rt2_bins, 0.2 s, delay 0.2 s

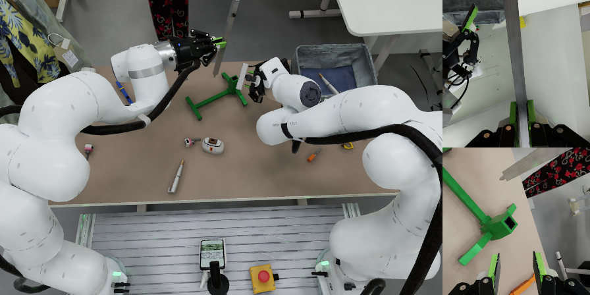R 613 -130 133, 67 39 -63, 74 -27 62, 44. L 641 -28 290, 38 -91 -14, 92 36 15, 13. Camera -140 -8 1093, 45 -1 -89, -4 -100 -1

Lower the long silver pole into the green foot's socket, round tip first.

0 128 128 128 128 128 128 126 130 124 117 124 131 130 255
